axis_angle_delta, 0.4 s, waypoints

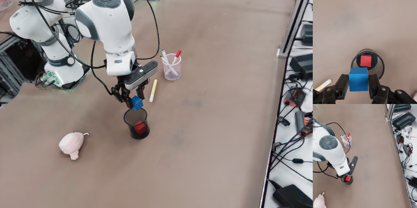R 516 -158 162, 1 -1 -100, -34 -94 0, 35. Camera 883 -596 744, -37 57 -74, 90 43 -12

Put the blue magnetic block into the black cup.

position: -0.4 -1.6 -2.2; rotation: 0.36 0.88 0.32 1.5; gripper: 0.0
